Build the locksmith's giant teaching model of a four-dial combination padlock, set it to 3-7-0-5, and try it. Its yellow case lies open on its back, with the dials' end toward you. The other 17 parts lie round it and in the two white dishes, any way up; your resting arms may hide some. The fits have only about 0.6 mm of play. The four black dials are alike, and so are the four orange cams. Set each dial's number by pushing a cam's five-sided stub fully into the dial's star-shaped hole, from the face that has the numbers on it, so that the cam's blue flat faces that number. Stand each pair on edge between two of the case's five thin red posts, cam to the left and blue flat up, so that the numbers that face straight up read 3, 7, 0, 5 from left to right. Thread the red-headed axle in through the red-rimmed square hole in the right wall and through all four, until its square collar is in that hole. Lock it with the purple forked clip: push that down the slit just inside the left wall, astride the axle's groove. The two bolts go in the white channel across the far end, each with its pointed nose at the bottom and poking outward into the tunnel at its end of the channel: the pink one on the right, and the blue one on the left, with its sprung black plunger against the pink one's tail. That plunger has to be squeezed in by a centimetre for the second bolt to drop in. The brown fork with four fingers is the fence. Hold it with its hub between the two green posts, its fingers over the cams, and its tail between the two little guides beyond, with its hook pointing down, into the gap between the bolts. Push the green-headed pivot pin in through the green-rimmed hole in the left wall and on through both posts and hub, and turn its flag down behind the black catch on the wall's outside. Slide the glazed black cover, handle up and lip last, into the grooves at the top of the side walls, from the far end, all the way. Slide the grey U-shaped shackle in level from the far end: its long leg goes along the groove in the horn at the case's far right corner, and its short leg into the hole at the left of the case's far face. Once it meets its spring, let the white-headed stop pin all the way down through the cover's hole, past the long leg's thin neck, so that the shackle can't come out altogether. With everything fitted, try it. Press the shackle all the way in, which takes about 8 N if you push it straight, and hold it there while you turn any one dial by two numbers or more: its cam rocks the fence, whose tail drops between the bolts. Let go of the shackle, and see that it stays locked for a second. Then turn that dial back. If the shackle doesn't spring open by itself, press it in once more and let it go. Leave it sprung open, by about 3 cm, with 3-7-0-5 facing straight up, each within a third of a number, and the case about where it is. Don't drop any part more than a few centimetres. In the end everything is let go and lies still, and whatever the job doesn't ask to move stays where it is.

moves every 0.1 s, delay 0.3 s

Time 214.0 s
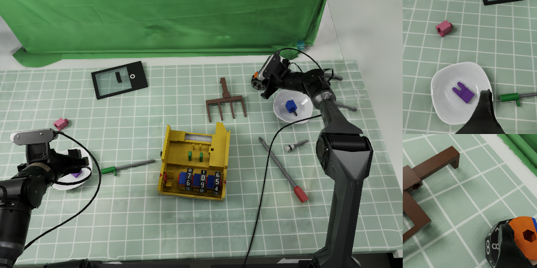C564 R545704407449559563556467576029 L416670319492577563599503510052

R499502499
R497503499499500502490
R499505499497500508490
R501506499495500513490
R503507500495499513490
R505509500495499514490
R505509500494499516490
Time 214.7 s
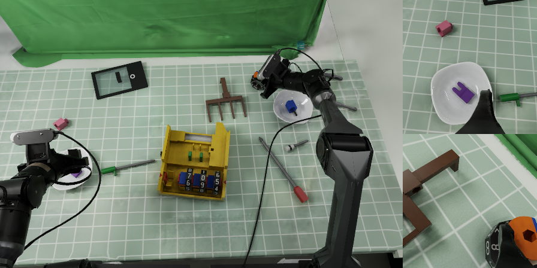C564 R545704408447557563558471576029 L416670319492577563599503510052

R505509500493499518490
R506510500493499518490
R505509499494500513490
R503508499496500508490
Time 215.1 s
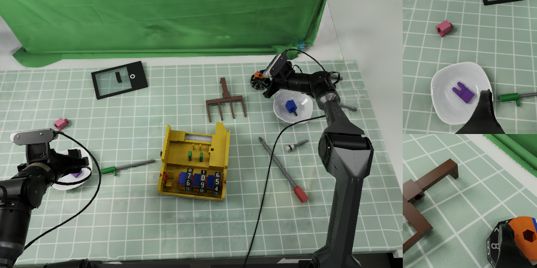C564 R546704408438550560561483577029 L416670319492577563599503510052

R501505499498499504490
R500503499
R501503499
R501503499
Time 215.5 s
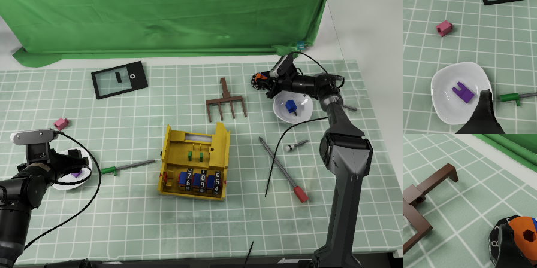C564 R547706408433547558563493578029 L416670319492577563599503510052

R501503499
R501502499
R501502500
R501502500
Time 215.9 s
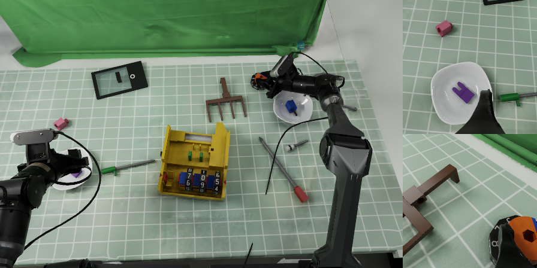C564 R547706408432546558562494578029 L416670319492577563599503510052

R501502500
R501502500
R501502500
R501502500
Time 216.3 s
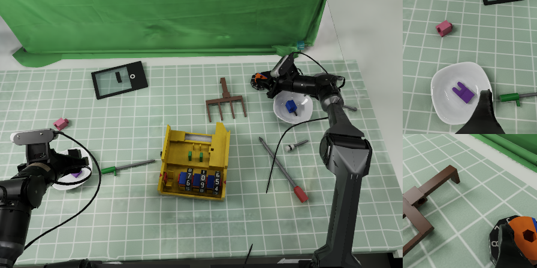C564 R547706408432545557562495578029 L416670319492577563599503510052

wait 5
R500501500500501499516
R500501500500501499516
R500502500500501500514
hold
hold
R499498500
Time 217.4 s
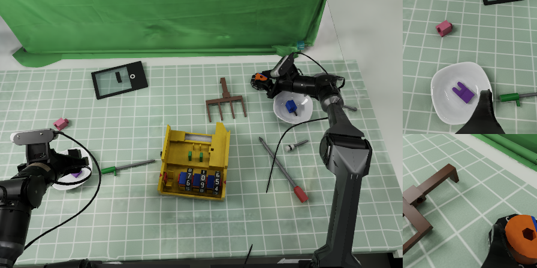C564 R548707408432546558563495578043 L416670319492577563599503510052

R499497500
R504492497
R509488495
R511485494
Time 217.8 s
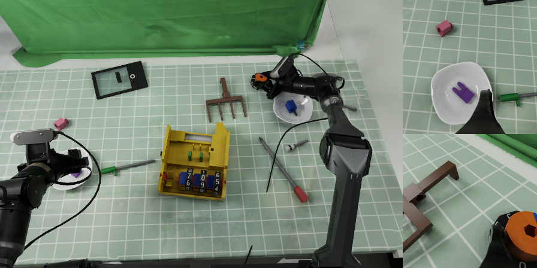C564 R548708408432546557563495578044 L416670319492577563599503510052

R510485495
R507487494
R504488494
R504489494
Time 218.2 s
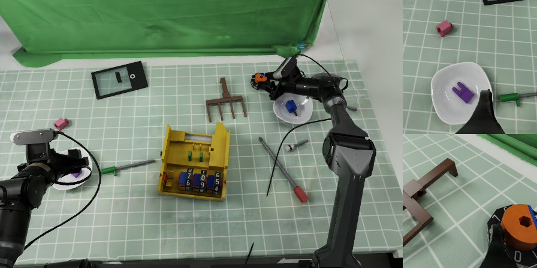C564 R551706406433547558564495577044 L416670319492577563599503510052

R503489495
R501490496
R500491497
R499492498
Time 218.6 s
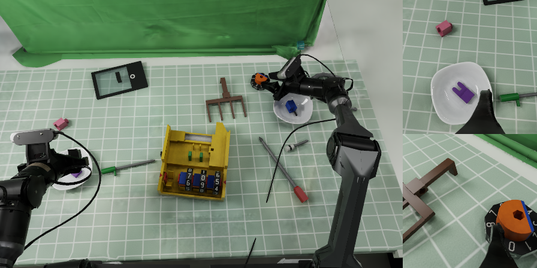C564 R553705405433547558564495577044 L416670319492577563599503510052

R498493498
R499493499
R498492499
R499493499
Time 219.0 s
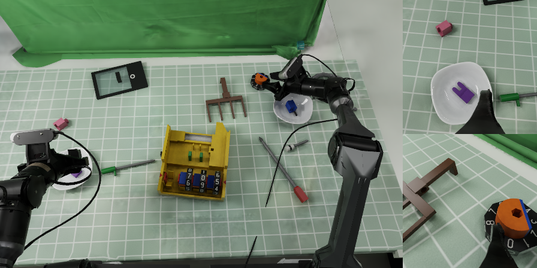C564 R553705405433546558564495577044 L416670319492577563599503510052

R499495500
R500497500
hold
hold
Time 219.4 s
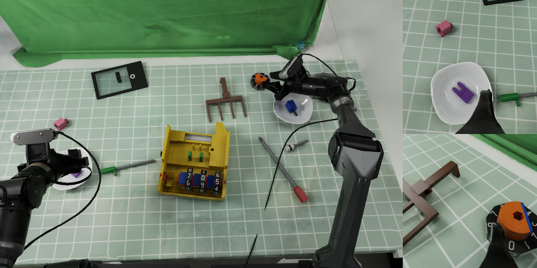C564 R553703404432546558563495578044 L416670319492577563599503510052

R499496501499505499538
R497493501498510498538
R496491502496517498524
R495491503494521498506
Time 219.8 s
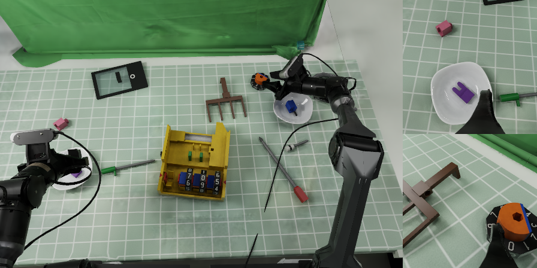C564 R553702404433546558563495577058 L416670319492577563599503510052

R494493502493523499500
R495494502493525499500
R496496501493525498500
R497497501493526498500
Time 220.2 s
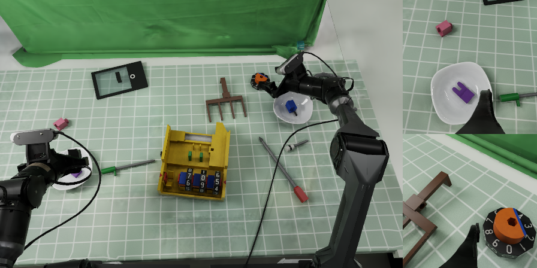C564 R553699405446550568577496564082 L416670319492577563599503510052

R498498501493526498500
R498499501493525498500
R498501500493524497500
R498501500493524497500
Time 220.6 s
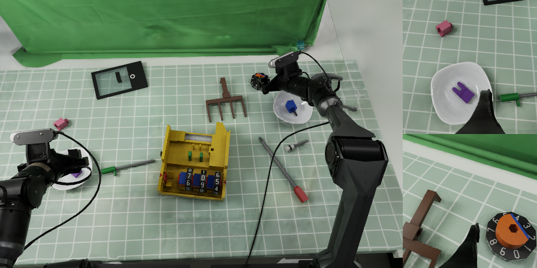C564 R551696406467556576592500540082 L416670319492577563599503510052

R499504499494520497500
R499501501497517498500
R498498503498519498500
R496495505498520497500
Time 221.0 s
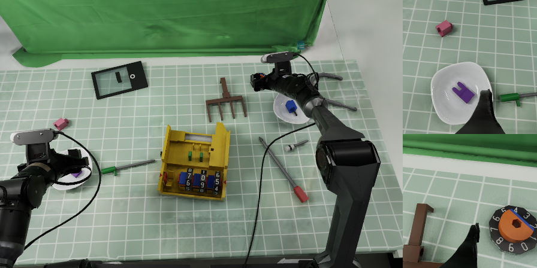C564 R551698405484565575598501520082 L416670319492577563599503510052

R495496505497523497500
R495502504496524497500
R495510502495523496500
R495514501495520497500
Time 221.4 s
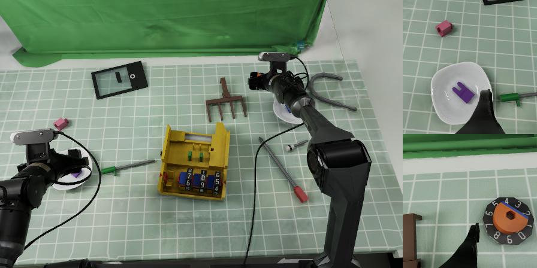C564 R552698404502570572600499497082 L416670319492577563599503510052

R496514500495517497500
R498510501497510498500
R498506501499504498500
R498503503
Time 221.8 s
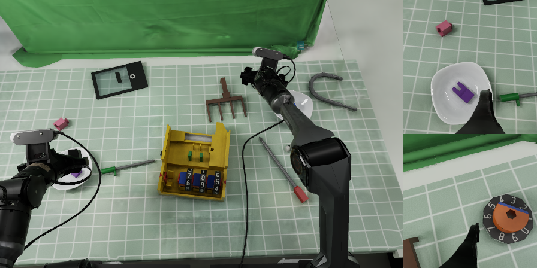C564 R551700404524574563595495470082 L416670319492577563599503510052

R497502504
R497502504
R497503503
R497503502
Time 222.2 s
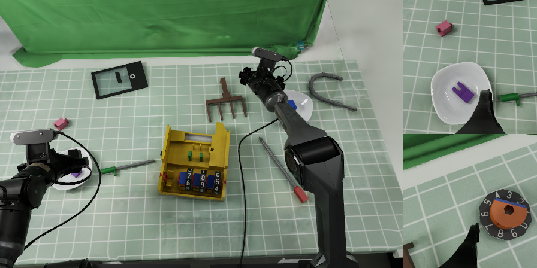C564 R552701404527575560594494465082 L416670319492577563599503510052

R497502502
R498500502
R498499502
R499499502
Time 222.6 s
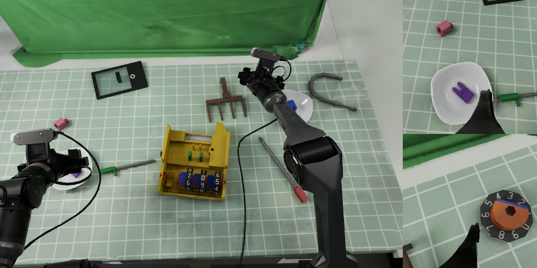C564 R551702404528574561594492466082 L416670319492577563599503510052

R499499501
hold
hold
hold
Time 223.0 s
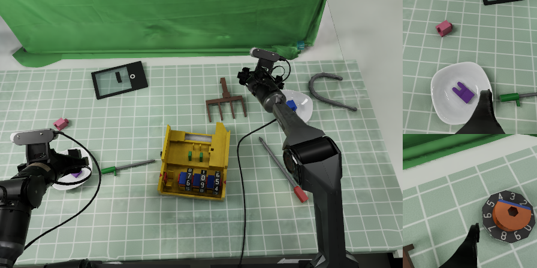C564 R551702405527574561594493467082 L416670319492577563599503510052

R502506504
R503511508
R505516511
R507517512
R508515511
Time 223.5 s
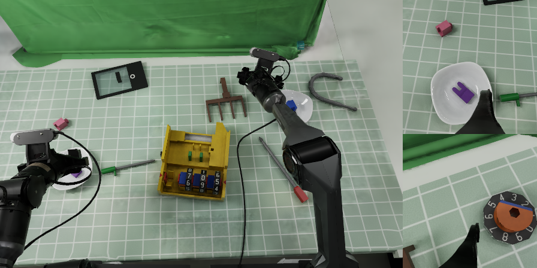C564 R551703405527574562594493467082 L416670319492577563599503510052

R507509507
R506507505
R505506505
R505507506
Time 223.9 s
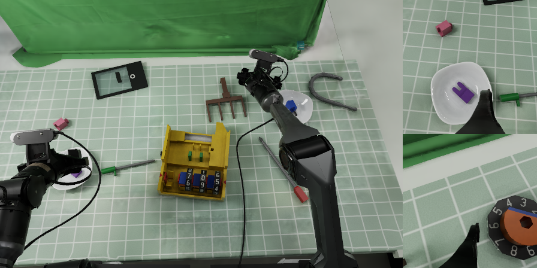C564 R552708409528574562594493467082 L416670319492577563599503510052

R505508506
R504506504
R505505504
R505506504
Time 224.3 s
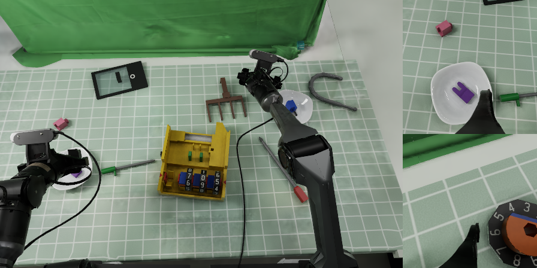C564 R552710411528573562594493467082 L416670319492577563599503510052

R505504503
R505503501
R504501500
R504500499
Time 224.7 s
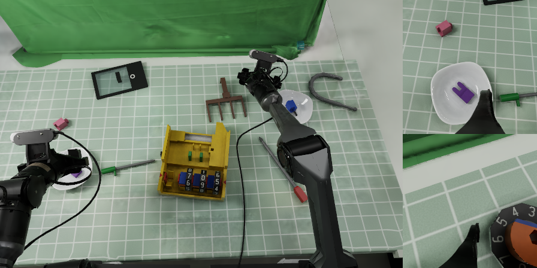C564 R553712412527573562594493467082 L416670319492577563599503510052

R504500499
R504501499
R503501499500500501460
R502500500500500501460
R500500499500500500460
R500500499499500500460
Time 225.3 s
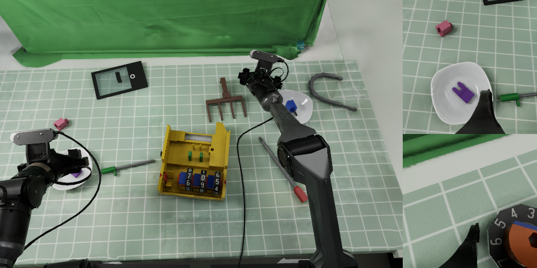C564 R553712412527574562594493466069 L416670319492577563599503510052

R500500499500500500460
R500499499500500500460
hold
hold
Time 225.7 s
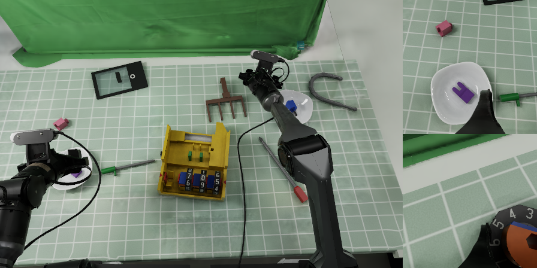C564 R554713412527574562594493467064 L416670319492577563599503510052

hold
hold
R500490500 L510498500500505498478
R500481500 L520497500500509497478
R496467502503495497490 L532495500499516495489
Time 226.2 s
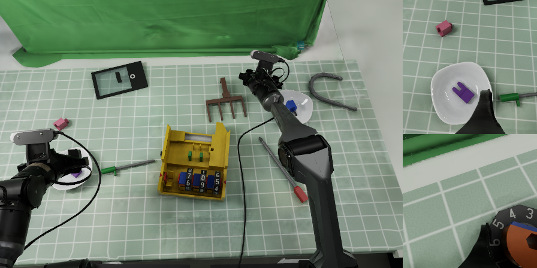C564 R554713412527574562594493467064 L416670319492577563599503510052

R492454505506491495490 L540493501499519493500
R491459507507491496490 L531493501500515495500
R487462506508488494490 L533492502501516494500
R484464505509484491490 L537491501501518493500
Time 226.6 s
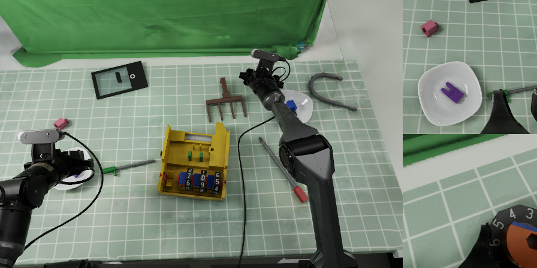C564 R554709411527574562595492468064 L422670319501578563600499500030

R480462504510480488490 L545490501500523492500
R478458505511478487490 L548490501500524492500
R477457503512477487490 L549490501500524492500
R476458501512477486490 L549489501500524492500
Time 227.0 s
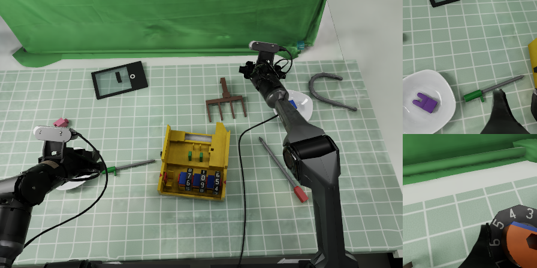C564 R550697413523567570597487481064 L434668320521577561597491478030

R475460498512478486490 L548489500500524491500
R474461496512478486490 L548489499501524491500
R473462493512478486490 L549490499501524491500
R472463492512478486490 L549489499501524491500
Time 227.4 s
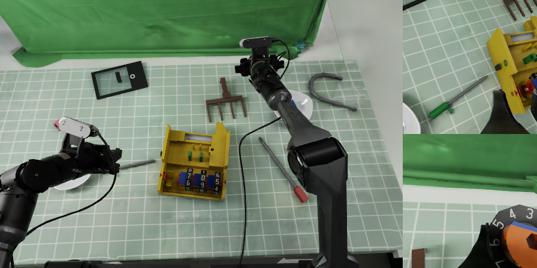C564 R543686412513557581597475503064 L449666320542574552587483454030

R472465489512478486490 L549488499500524491500
R472466487512478487490 L549488498500525491500
R471468484512477487490 L548488497500525491500
R470469483512477487490 L548488497501524490500
